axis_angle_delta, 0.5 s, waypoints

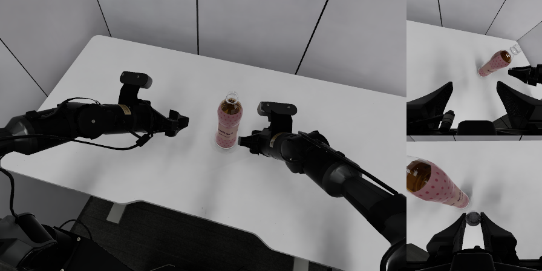R 367 -85 120, 49 30 -82, 28 -94 -18, 29. L 331 140 181, 61 -40 -69, -20 -92 35, 93. Camera 20 -39 696, 48 14 -86, 28 -96 0

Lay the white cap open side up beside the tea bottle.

right position: 2.7 -3.9 -7.5; rotation: -0.65 0.75 -0.09 21.8; gripper: 0.0
left position: 1.6 -0.4 0.8; rotation: 0.45 -0.81 -0.37 26.4; gripper: 9.8
